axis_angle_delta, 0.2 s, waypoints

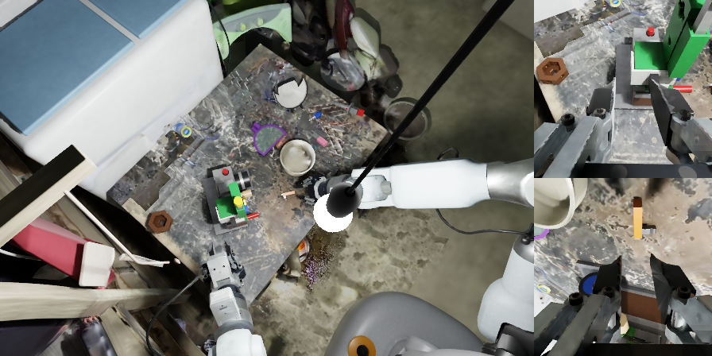R 564 -291 89, 53 7 -85, -62 72 -32, 22. L 643 -16 265, 60 -51 -62, -65 -76 0, 27. Camera 483 17 1099, 17 -28 -94, -85 -53 0

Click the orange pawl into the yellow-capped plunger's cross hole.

right position: -0.3 -0.8 -1.3; rotation: -0.37 0.59 0.71 2.1; gripper: 2.2
left position: 0.0 0.0 0.0; rotation: -0.64 0.75 0.20 0.1; gripper: 2.7
